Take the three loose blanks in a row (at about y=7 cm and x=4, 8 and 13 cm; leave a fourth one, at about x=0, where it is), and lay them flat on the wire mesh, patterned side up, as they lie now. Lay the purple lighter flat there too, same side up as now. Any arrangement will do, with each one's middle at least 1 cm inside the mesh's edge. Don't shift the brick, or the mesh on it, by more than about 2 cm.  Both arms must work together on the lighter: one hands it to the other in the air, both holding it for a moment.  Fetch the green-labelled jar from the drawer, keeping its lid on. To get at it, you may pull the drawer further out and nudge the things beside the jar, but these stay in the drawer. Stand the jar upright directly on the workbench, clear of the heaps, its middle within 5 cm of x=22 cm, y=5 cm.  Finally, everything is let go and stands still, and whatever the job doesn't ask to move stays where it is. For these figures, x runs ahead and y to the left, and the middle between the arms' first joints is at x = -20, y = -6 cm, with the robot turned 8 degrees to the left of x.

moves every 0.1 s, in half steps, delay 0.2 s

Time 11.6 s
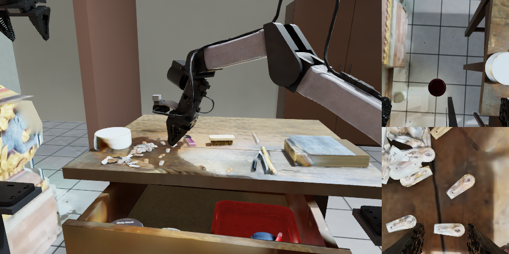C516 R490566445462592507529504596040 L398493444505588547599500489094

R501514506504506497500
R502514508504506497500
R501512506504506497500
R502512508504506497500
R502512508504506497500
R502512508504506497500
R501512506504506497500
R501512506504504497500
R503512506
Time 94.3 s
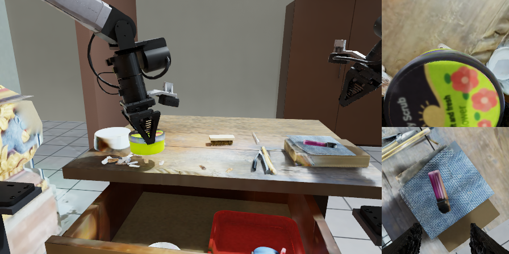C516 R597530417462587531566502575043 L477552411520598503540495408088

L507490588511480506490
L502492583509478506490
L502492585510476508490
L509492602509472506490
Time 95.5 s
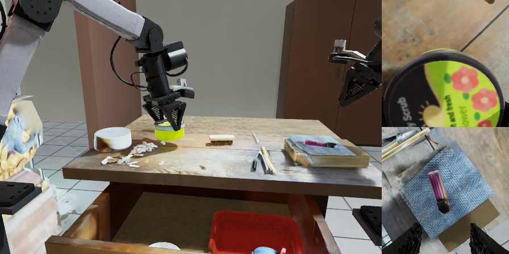C516 R597530417462587531566502575043 L489554443521597509562494421088

L480492545508486511490
L480494543508486511490
L480494543509486513490
L480494543508486511490
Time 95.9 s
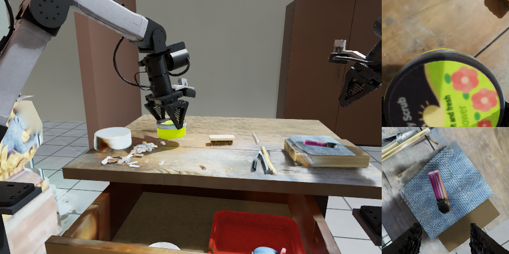C516 R597530417462587531566502575043 L490554446521597509564493423088

L478492545508486511490
L475492539508488511490
L474492534508490511490
L475492527508492511490
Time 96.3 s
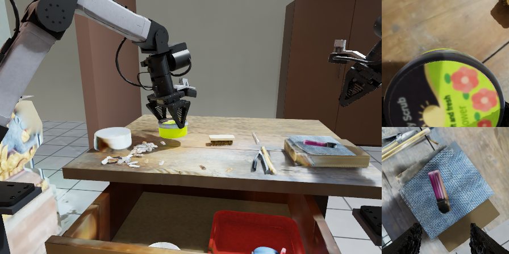C516 R597530417462587531566502575043 L491554449520597510566493425088

L476492525508492511490
L476492525508492511490
L476492525508492511490
L478494523508494511490
L483496518505496507490
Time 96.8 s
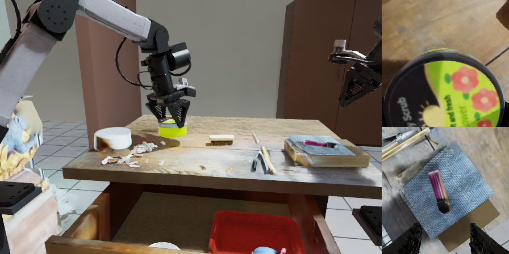C516 R597530417462587531566502575043 L490554450519598511567495426088

L489500508503498506490
L496502503
hold
hold
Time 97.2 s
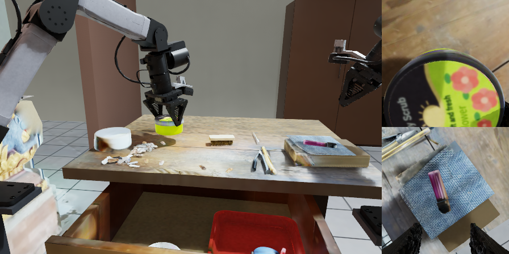C516 R597530417462587531566502575043 L488554452515598514569500428088

L504498499
L504498499
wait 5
L519504515
L537512532
L549520542
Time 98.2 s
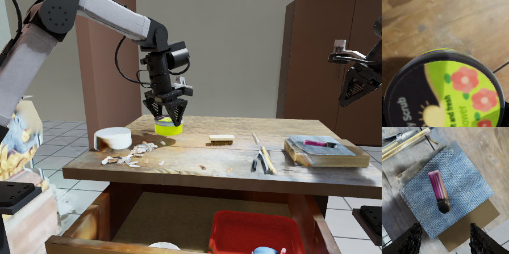C516 R597530417462587531566502575043 L488553453515598514569500428088

L546528538
L527528521494500503490
L512526508494500503490
L500524498494500503490
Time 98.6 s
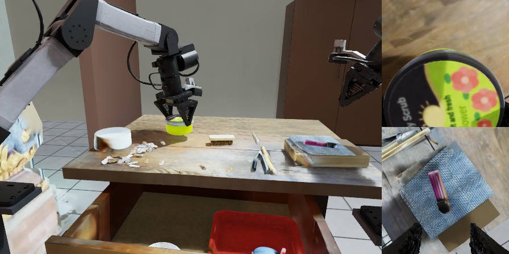C516 R597530417462587531566502575043 L497557462517597516569500428088

L502522498
L504524499
L504526499
L504520499
